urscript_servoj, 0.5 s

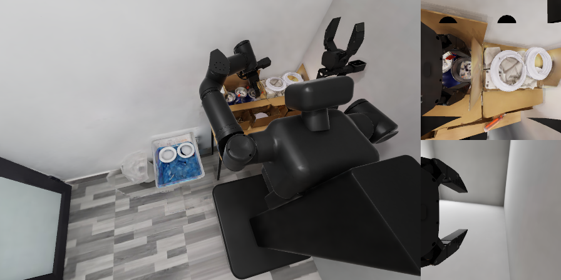R joints 3 -4 -7 -149 -89 0 23, 328 -239 608, 28 11 95, 96 -11 -27, 107. L joints 78 170 73 -71 60 47 -46, 509 -85 117, 0 -34 -94, -100 0 0, 81. Camera -206 369 885, 49 -11 -86, -23 -97 0
servoj([0.0472, -0.0659, -0.1266, -2.5986, -1.5586, 0.0066, 0.4025]) # right
rq_move(1) # right
servoj([1.3535, 2.9737, 1.2752, -1.2397, 1.0528, 0.8160, -0.8026]) # left
rq_move(65) # left

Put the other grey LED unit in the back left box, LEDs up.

rq_move(3) # right
servoj([1.4038, 2.9710, 1.3206, -1.2354, 0.9860, 0.8357, -0.8098]) # left
rq_move(113) # left
